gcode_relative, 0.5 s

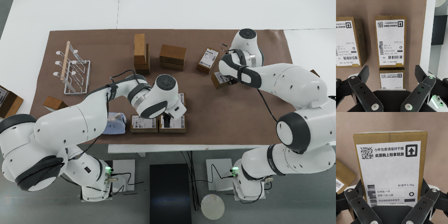R 475 -309 108, 1 1 -100, -95 -30 -1, 85. L 230 22 148, 0 1 -100, -100 4 0, 88. Camera -140 10 1135, 37 1 -93, -1 -100 -1

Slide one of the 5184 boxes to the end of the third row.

T1 G91 G1 X7.2 Y-9.1 Z-2.0 A0.3 B0.0 C-9.9 S44.3
T2 G91 G1 X0.0 Y0.0 Z0.0 A0.0 B0.0 C0.0 S88.4
